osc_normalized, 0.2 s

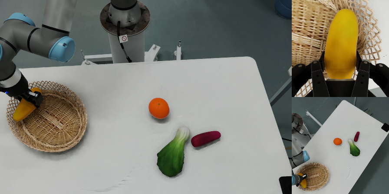R 574 -111 43, 0 0 -100, 8 -100 0, 58. Camera 809 438 887, -44 -18 -88, -39 92 1

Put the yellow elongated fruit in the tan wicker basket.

[0.000, 0.000, -0.007, 0.000, -0.002, 0.007, -0.55]
